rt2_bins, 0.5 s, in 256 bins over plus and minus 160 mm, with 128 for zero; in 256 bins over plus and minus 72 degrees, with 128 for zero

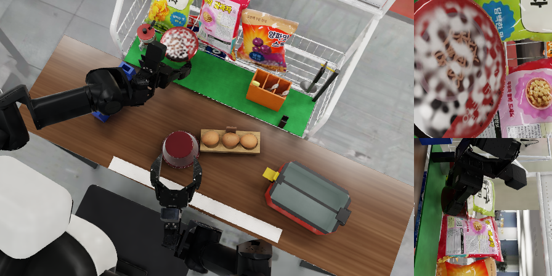R 360 -115 120, 95 33 0, 33 -95 0, 92. L 667 21 57, 80 -9 -59, -11 -99 0, 80. Camera 175 -279 1249, 22 9 -97, 39 -92 0

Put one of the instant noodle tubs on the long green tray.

0 128 128 128 128 128 128 1 125 128 117 129 128 129 61
